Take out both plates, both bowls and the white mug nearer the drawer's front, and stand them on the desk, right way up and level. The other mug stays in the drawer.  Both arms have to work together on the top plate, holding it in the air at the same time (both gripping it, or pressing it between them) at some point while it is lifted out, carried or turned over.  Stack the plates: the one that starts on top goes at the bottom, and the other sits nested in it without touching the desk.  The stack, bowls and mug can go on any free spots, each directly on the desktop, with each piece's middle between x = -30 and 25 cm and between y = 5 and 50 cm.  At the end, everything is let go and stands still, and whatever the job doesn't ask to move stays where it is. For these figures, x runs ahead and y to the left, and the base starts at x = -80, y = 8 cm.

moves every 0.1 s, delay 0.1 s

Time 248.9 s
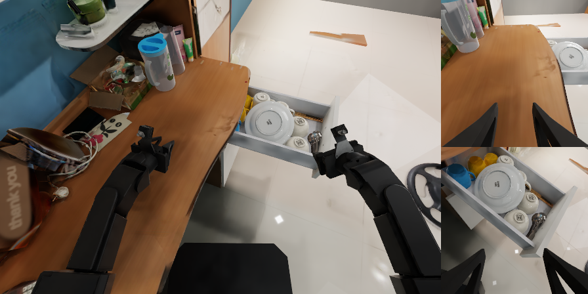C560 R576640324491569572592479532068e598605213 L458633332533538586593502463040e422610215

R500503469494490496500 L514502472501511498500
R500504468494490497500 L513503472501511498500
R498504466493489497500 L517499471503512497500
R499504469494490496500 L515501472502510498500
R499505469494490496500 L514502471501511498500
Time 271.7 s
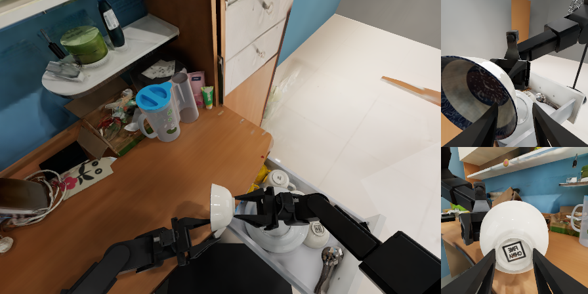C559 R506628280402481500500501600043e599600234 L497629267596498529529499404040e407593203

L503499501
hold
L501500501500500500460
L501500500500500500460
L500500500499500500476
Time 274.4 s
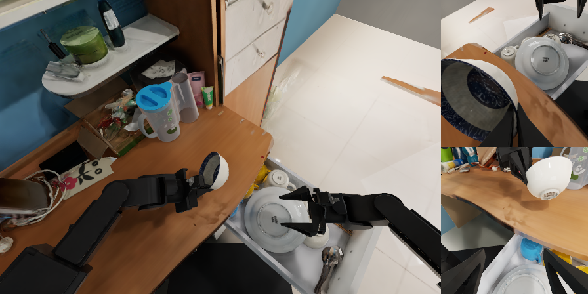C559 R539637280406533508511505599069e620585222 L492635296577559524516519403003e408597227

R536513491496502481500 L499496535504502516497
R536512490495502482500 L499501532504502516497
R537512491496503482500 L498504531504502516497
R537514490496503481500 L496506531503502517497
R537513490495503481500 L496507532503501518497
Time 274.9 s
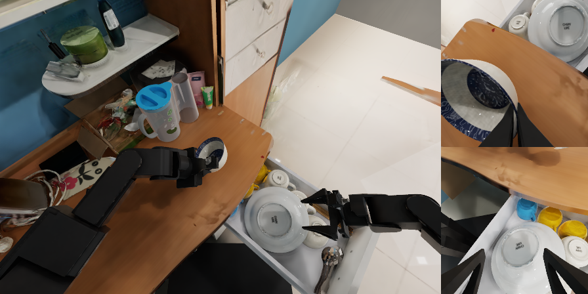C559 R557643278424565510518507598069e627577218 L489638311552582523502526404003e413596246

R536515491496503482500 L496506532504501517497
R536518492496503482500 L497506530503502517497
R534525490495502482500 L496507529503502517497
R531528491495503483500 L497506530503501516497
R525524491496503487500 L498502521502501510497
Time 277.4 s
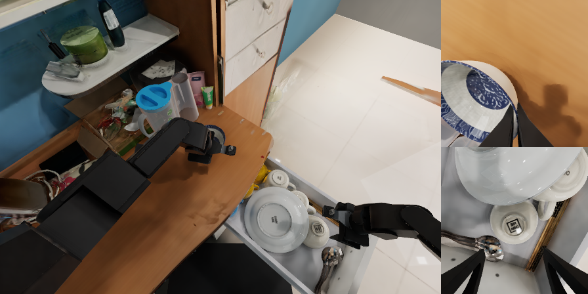C559 R587670274477597506531502595069e626579218 L485651332507596527481528406003e427592271

L498501501
L498501500
L498501500
L498501500
R496513500 L498500500500499501527
R493524501 L498498499500499501527
R491519501 L501497499500500500520
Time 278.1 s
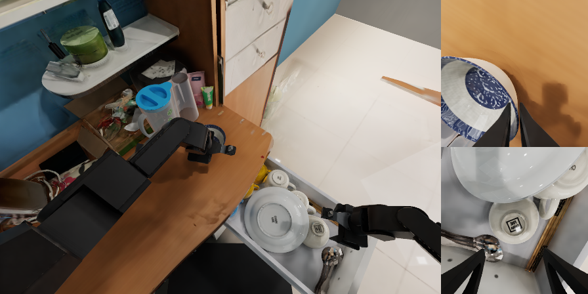C559 R586676273478597505530502595069e624581219 L484652333505596527482528406026e427592271

R495515503 L503491498
R499515506 L503486497
R496516504 L505484497501500497500
R496509503 L505487498502501497500
R499506503 L503489496
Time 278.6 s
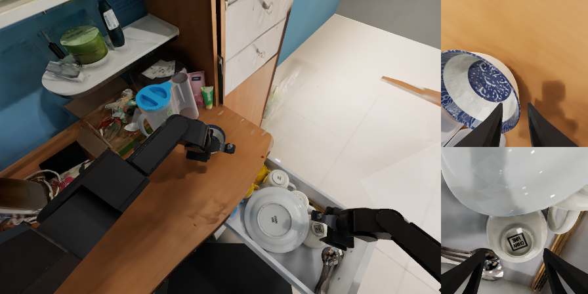C559 R583683273477597504530503595069e620585222 L484648333504596528482528406029e427592270

R500505505 L501489494
R499505505 L501488494
R498505504 L501490493
R499505504 L501492492
R499504504 L501492492
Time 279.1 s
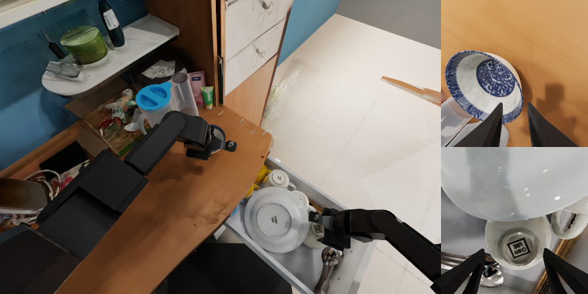C559 R583686274478597505530503595069e618587223 L484644332505596528481529406029e426592270

R498504504 L501492492
R499502504 L500494494
R499500504 L501497495
R500498505 L500498495
R500498505 L500499495
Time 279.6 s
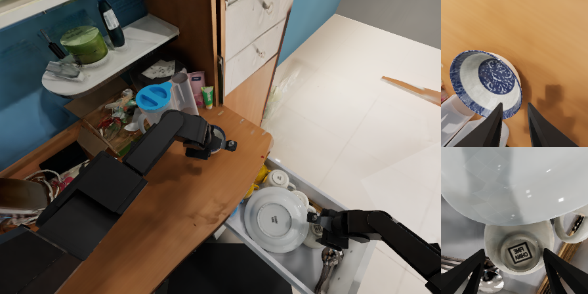C559 R583688274478597504531503595069e617587224 L484642331505596528481529406029e426593269

R500498503 L500498495
L499498495
L499499496
L498500498
L497500499
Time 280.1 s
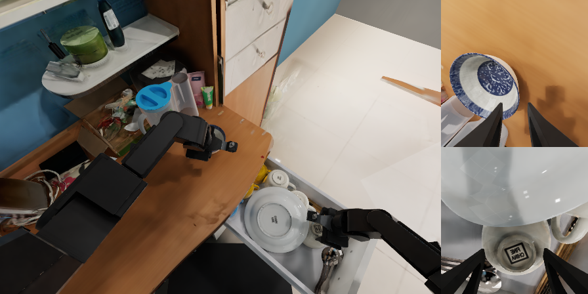C559 R583688275478597505531502595069e617587224 L485642330507596528481529406029e426593268

L497500500
L497500500
hold
hold
hold
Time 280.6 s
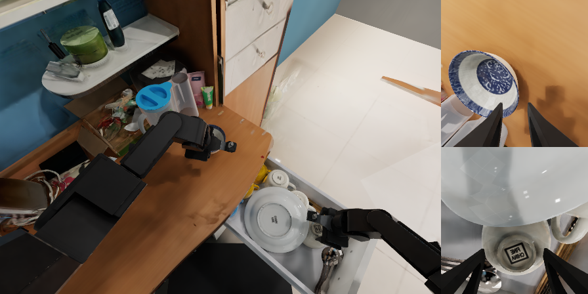C559 R583688275478597505531502595069e617587224 L484642330506596528481529406029e425593267

hold
R501499502500499500460 L502494492499499494511
R502500502500499499460 L504489484499498489511
R503500503500500499460 L502488481500498488506
R503500500500500499460 L504487481499499487500
R503498500500500499460 L504484483500499487500
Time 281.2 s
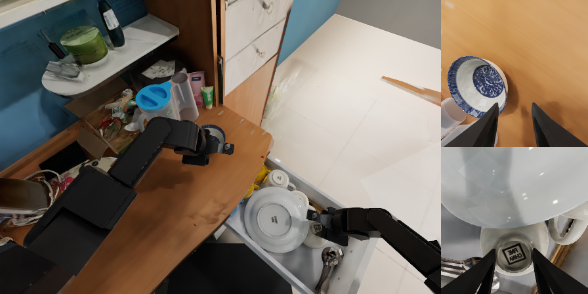C559 R582687275477597505530502595043e617587225 L486639323521594526488528405039e422595261

R502497500500500499460 L503484485501498487500
R504491499 L503486482500499488500
R505485497 L503487481499499488500
R510477498 L503488483500498487500
R519475495 L502490483500498487500
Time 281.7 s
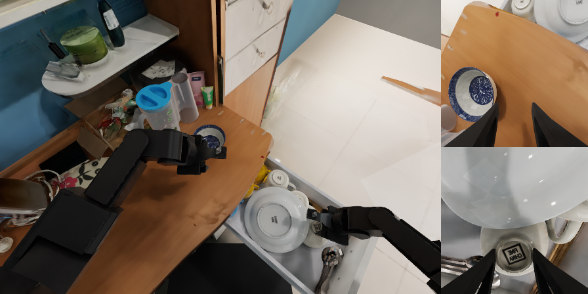C559 R582684276477597505530502595043e619586223 L488632314543587525497529404039e416597250

R523470494 L502494481499499488500
R519465494 L504495481499499488500
R511461497501498501490 L503497484499498489500
R504459499 L502499485499498490500
R500465501502499502490 L500500489500499493500
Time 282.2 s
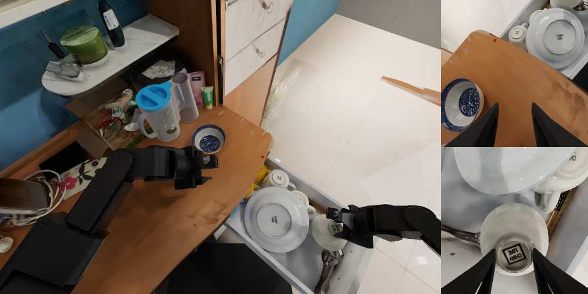C559 R590668273477597504531503595043e627576218 L491629304563574524507525404039e412598236

R490469501502498507490 L500500487500499492500
R483471499502497510490 L502499485500498490500
R476474501503497514490 L501502481499498489500
R471479501503497517490 L502501480498498488500
R470483501503497517490 L501501482498498489500
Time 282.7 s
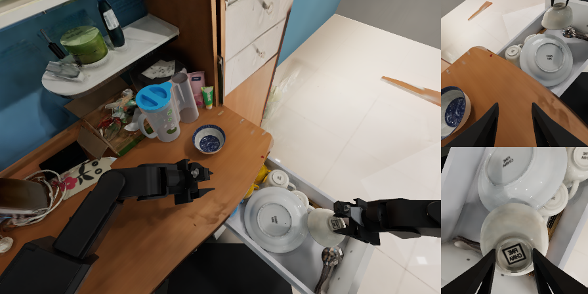C559 R581656274459591507527505596043e631572216 L493628296576561525513522403039e410598227

R469484502503497518490 L502501483499499489500
R467484503504497518490 L502502482499499489500
R467485504504497518490 L501503482499498489500
R464485505504496518490 L501503481498498489500
R464486504503497518490 L501504480497498489500
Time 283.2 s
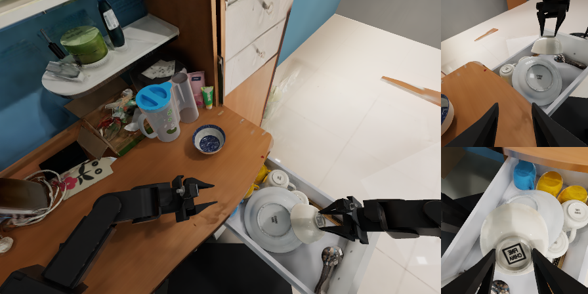C559 R566648276431572509521507598043e629574216 L495626287588541526520517404039e409597215

R465487504503497518490 L501505482498498490500
R467488503503497518490 L501507482498498490500
R467488504502498518490 L500508481497498489500
R467489503502497518490 L501509480496499489500
R466489503502497518490 L502510479496499490500
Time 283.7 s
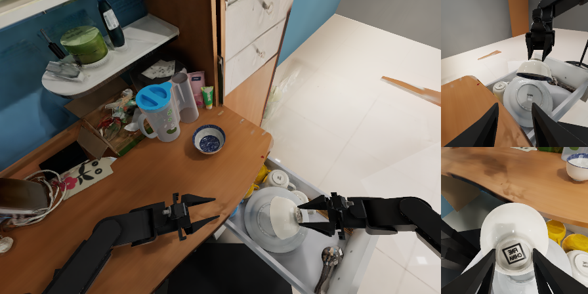C559 R548639277409540508512506599043e624581220 L496624277595516528527509404039e408595205

R467489504502498518490 L503509479497499489500
R466488504503497518490 L504509478496499489500
R466488504502497518490 L505510478496499489500
R466487504502498518490 L505508487497499494500
R466489504503498518490 L504509494497500500500
